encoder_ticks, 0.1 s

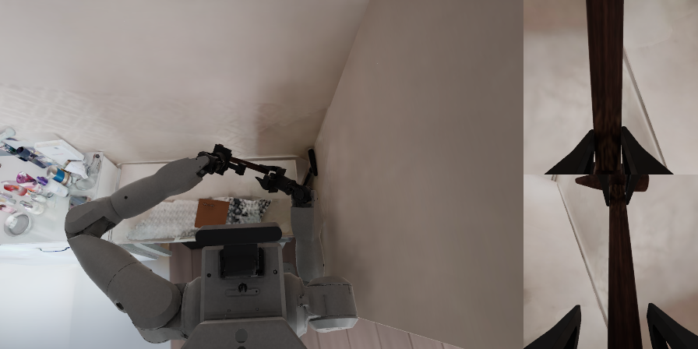R joints 9 -4 2 127 30 -10 64, 482 -55 240, 58 76 -31, 77 -38 51, 52. L joints 61 50 -70 -122 -26 41 70, 536 79 269, 47 -20 -86, -77 38 -51, 21. Camera 42 -43 1343, 36 -1 -93, -4 -100 0
2152,2001,2071,3488,2393,1938,2779,52,2737,2621,1257,660,1756,2511,2841,21

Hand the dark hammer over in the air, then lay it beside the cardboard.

2142,2002,2079,3478,2404,1932,2772,51,2737,2621,1257,660,1756,2511,2841,0
